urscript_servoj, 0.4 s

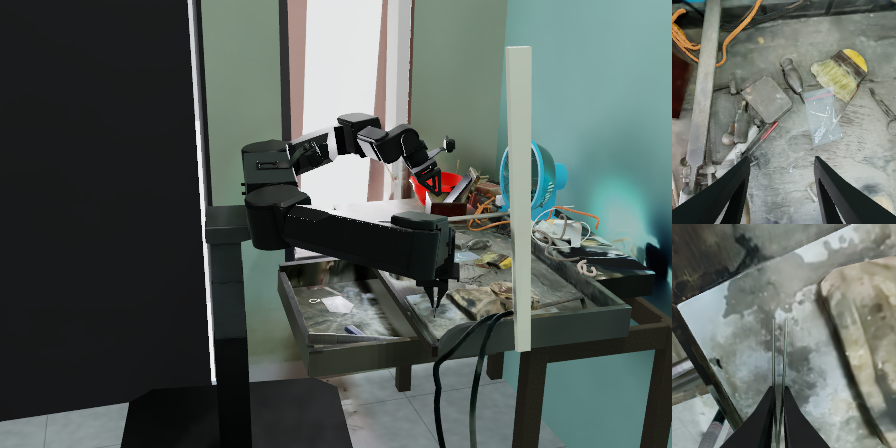R joints -98 53 111 -116 -84 12 67, 469 -191 27, 4 13 -99, 96 -26 1, 7. L joints 94 -43 -84 121 68 78 -90, 562 191 175, 50 0 -87, 1 -100 1, 49. Torso joints 200. Base. Camera 22 -1754 806, 13 93 -34, 99 -14 0
servoj([-1.7125, 0.9176, 1.9402, -2.0203, -1.4706, 0.2013, 1.1615]) # right
rq_move(237) # right
servoj([1.6365, -0.7428, -1.4578, 2.1143, 1.1914, 1.3628, -1.5636]) # left
rq_move(130) # left
set_torso([0.200])
set_base([0.000, 0.000, 0.0000])

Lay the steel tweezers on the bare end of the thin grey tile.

servoj([-1.7054, 0.9176, 1.9443, -2.0108, -1.4661, 0.2013, 1.1610]) # right
rq_move(248) # right
rq_move(127) # left
